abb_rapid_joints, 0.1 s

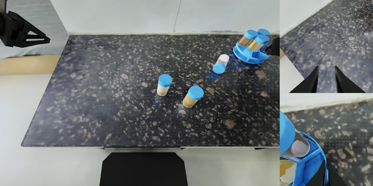R joints -59 49 66 -28 -76 11 29, 709 -608 36, 66 -15 -73, -21 -98 1, 5. L joints 30 -55 -11 97 75 -29 -75, 564 326 210, 48 -49 -73, -70 -71 1, 29. Torso joints 60. Base. Camera 219 25 458, 50 0 -87, 0 -100 0
T_ROB_R: MoveAbsJ [-58.6,48.6,65.6,-27.8,-76.4,11.0,29.0], vmax, fine, tool0;
T_ROB_R: g_MoveTo 5.0;
T_ROB_L: MoveAbsJ [29.6,-55.2,-11.1,96.6,75.1,-28.6,-74.6], vmax, fine, tool0;
T_ROB_L: g_MoveTo 29.3;
Set_torso [60.0];
Set_base [0.0,0.0,0.0];

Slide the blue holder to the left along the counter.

T_ROB_R: MoveAbsJ [-58.2,48.5,65.7,-30.7,-76.4,7.9,29.5], vmax, fine, tool0;
T_ROB_R: g_MoveTo 0.0;
T_ROB_L: MoveAbsJ [30.3,-57.9,-14.2,96.7,75.4,-28.1,-73.0], vmax, fine, tool0;
T_ROB_L: g_MoveTo 29.7;
